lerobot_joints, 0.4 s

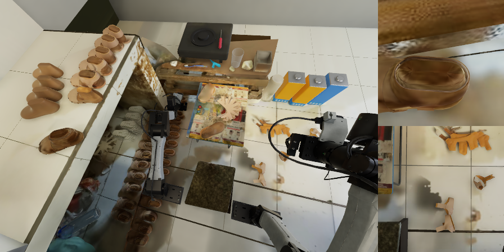R joints -13 77 98 -84 -6 -11, 275 -272 555, 46 0 -89, 0 -100 0, 98. L joints 11 171 111 23 12 12, 638 323 82, 80 -5 -59, -9 -99 -5, 97. Camera 92 21 1036, 34 18 -92, 22 -97 -11
{"right_j1.pos": -12.6, "right_j2.pos": 77.3, "right_j3.pos": 97.8, "right_j4.pos": -83.7, "right_j5.pos": -6.1, "right_j6.pos": -11.1, "right_grip.pos": 100, "left_j1.pos": 11.2, "left_j2.pos": 171.1, "left_j3.pos": 111.0, "left_j4.pos": 23.0, "left_j5.pos": 11.7, "left_j6.pos": 12.2, "left_grip.pos": 99}

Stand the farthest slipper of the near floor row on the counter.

{"right_j1.pos": -12.6, "right_j2.pos": 77.3, "right_j3.pos": 97.8, "right_j4.pos": -83.7, "right_j5.pos": -6.1, "right_j6.pos": -11.1, "right_grip.pos": 100, "left_j1.pos": 10.8, "left_j2.pos": 171.4, "left_j3.pos": 112.1, "left_j4.pos": 23.7, "left_j5.pos": 10.3, "left_j6.pos": 11.8, "left_grip.pos": 100}
